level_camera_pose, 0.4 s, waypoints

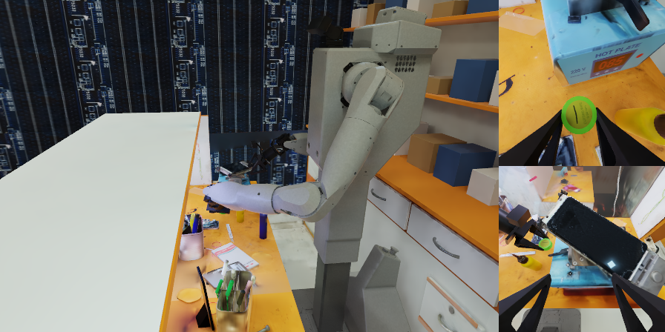R 9 561 1497, -78 62 -8, -10 0 99, 89. L -120 702 1340, 12 69 71, 99 0 -17, 45. Camera 752, 0 34 94, 100 0 0
R502640624422562492490500599089 L470675585512569571599500483045

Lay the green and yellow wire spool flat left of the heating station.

L470682586513570570598500482039
